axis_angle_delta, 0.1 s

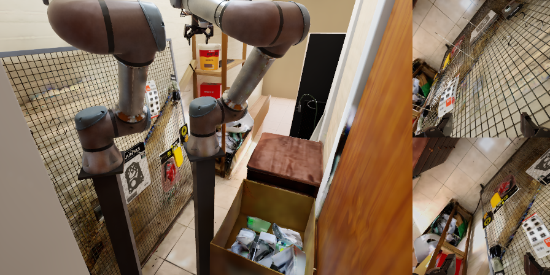R 379 -294 624, 49 -4 -87, 2 100 -3, 88. L 372 140 625, 50 0 -87, 0 100 0, 87. Camera -841 14 720, 85 -25 -46, -28 -96 0

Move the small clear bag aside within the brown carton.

right position: 1.0 -7.4 -6.6; rotation: -0.62 0.76 -0.18 7.7
left gripper: 8.8
